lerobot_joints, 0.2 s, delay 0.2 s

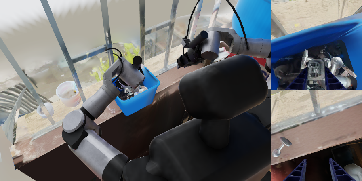R joints -84 -87 67 -111 -79 66 -28, 475 -290 153, 53 0 -85, -15 -98 -9, 40. L joints -78 40 -48 -97 56 83 29, 505 15 131, 51 -22 -83, -17 -97 16, 28. Camera -90 274 884, 56 -28 -78, -45 -89 0
{"right_j1.pos": -84.4, "right_j2.pos": -87.0, "right_j3.pos": 67.4, "right_j4.pos": -110.9, "right_j5.pos": -79.3, "right_j6.pos": 65.6, "right_j7.pos": -28.3, "right_grip.pos": 38, "left_j1.pos": -78.1, "left_j2.pos": 40.2, "left_j3.pos": -48.5, "left_j4.pos": -96.6, "left_j5.pos": 56.2, "left_j6.pos": 83.2, "left_j7.pos": 29.0, "left_grip.pos": 27}

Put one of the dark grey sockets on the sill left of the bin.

{"right_j1.pos": -84.4, "right_j2.pos": -87.0, "right_j3.pos": 67.4, "right_j4.pos": -110.9, "right_j5.pos": -79.3, "right_j6.pos": 65.6, "right_j7.pos": -28.3, "right_grip.pos": 39, "left_j1.pos": -80.6, "left_j2.pos": 40.6, "left_j3.pos": -47.6, "left_j4.pos": -95.9, "left_j5.pos": 59.0, "left_j6.pos": 85.6, "left_j7.pos": 30.2, "left_grip.pos": 0}
